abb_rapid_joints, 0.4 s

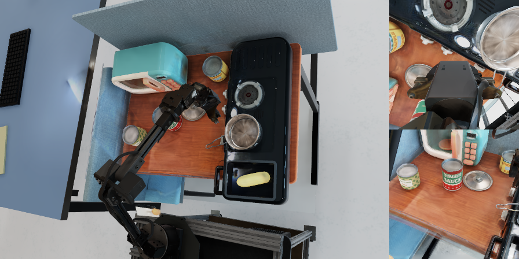R joints -20 33 -12 3 70 38, 375 -131 93, 0 1 -100, -86 -50 0, 28. Camera 160 -499 892, 17 46 -87, 11 -89 -45
MoveAbsJ [-19.9,32.6,-11.6,2.9,69.6,38.3], vmax, fine, tool0;
g_MoveTo 27.7;

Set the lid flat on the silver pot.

MoveAbsJ [-10.4,35.0,-11.7,3.6,67.1,46.6], vmax, fine, tool0;
g_MoveTo 29.5;
